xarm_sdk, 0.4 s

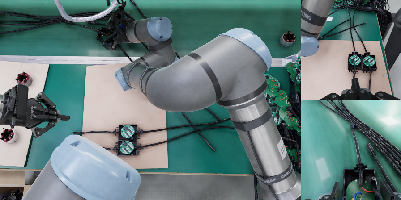R 698 201 3, 33 69 -64, 91 -42 1, 66. L 304 263 186, 6 -76 -65, -100 -9 0, 0. Camera 78 -7 973, 34 3 -94, 2 -100 -2
right.set_servo_cartesian([697.6, 200.6, 2.6, 179.2, -50.1, 65.8])
right.set_gripper_position(637)
left.set_servo_cartesian([303.8, 262.7, 185.6, 179.7, -49.7, -84.8])
left.set_gripper_position(3)

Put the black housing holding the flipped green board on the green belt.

right.set_servo_cartesian([682.5, 170.0, 31.6, 179.2, -50.1, 65.7])
right.set_gripper_position(622)
left.set_servo_cartesian([303.9, 263.0, 185.8, 179.7, -49.7, -84.7])
left.set_gripper_position(0)
